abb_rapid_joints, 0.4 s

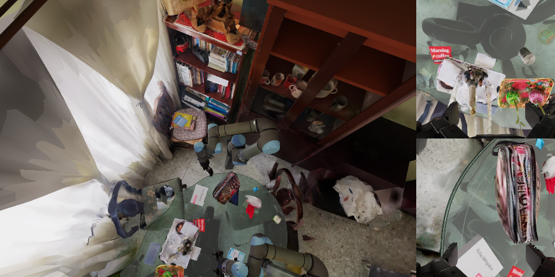R joints 90 -112 129 -95 -62 -38, 298 -192 205, -12 50 -86, -43 76 50, 88. L joints 72 -126 113 -103 -83 -14, 380 411 416, 44 -6 -90, 16 99 1, 88. Camera 366 152 2058, -6 -32 -94, -98 19 0
T_ROB_R: MoveAbsJ [89.7,-111.8,129.2,-95.4,-62.3,-38.2], vmax, fine, tool0;
T_ROB_R: g_MoveTo 87.5;
T_ROB_L: MoveAbsJ [72.3,-125.6,112.8,-103.0,-82.8,-14.4], vmax, fine, tool0;
T_ROB_L: g_MoveTo 87.6;

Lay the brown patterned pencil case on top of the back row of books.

T_ROB_R: MoveAbsJ [102.3,-107.2,134.1,-95.3,-60.0,-37.7], vmax, fine, tool0;
